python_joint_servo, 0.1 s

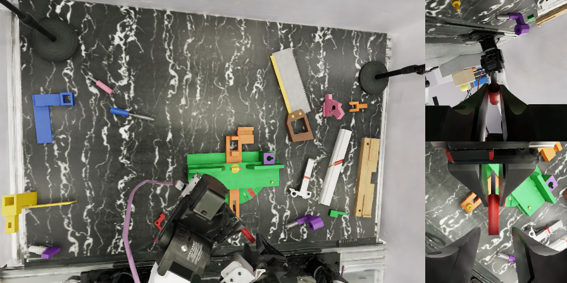R joints 67 89 86 -59 24 4, 192 -13 208, 54 24 -81, 75 -58 33, 39. L joints -30 97 77 -57 41 -81, 222 13 173, -19 -66 -73, 76 -57 32, 12. Camera 458 179 723, -6 -18 -98, 2 -98 18
right.servo_j([1.174, 1.553, 1.509, -1.038, 0.419, 0.069])
right.gripper.move(0.039)
left.servo_j([-0.532, 1.698, 1.347, -0.991, 0.714, -1.422])
left.gripper.move(0.012)

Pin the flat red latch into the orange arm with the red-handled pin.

right.servo_j([1.162, 1.564, 1.466, -0.991, 0.403, 0.048])
left.gripper.move(0.000)
